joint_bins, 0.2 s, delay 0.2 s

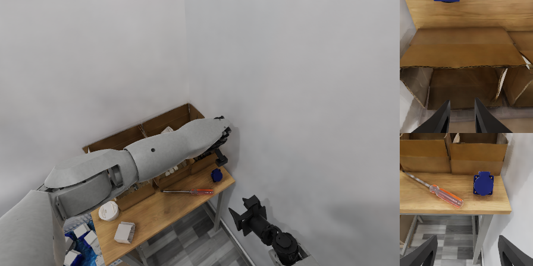R joints 22 -18 17 109 -4 -17 12, 445 -79 107, 76 49 -42, 55 -84 1, 63. L joints 59 21 -83 -70 -49 -1 78, 679 43 146, 29 24 -93, -54 84 5, 25. Torso joints -205. Base. Camera 158 58 836, 67 1 -75, 1 -100 0

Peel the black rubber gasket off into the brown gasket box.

128 128 128 128 128 128 128 182 127 133 122 113 111 141 130 154 128 128 128 128
